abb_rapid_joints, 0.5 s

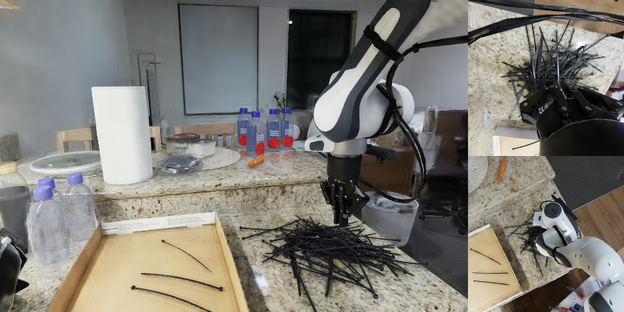R joints -2 -4 -9 -147 -3 145 -94, 438 -86 80, -1 -3 -100, -100 5 1, 14. Camera 1 412 399, 87 -42 -25, -44 -90 -1
MoveAbsJ [-1.9,-3.8,-8.7,-147.1,-2.8,144.9,-94.4], vmax, fine, tool0;
g_MoveTo 14.2;

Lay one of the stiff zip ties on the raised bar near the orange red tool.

MoveAbsJ [-2.6,-4.5,-10.7,-147.8,0.0,145.4,-102.5], vmax, fine, tool0;
g_MoveTo 13.8;
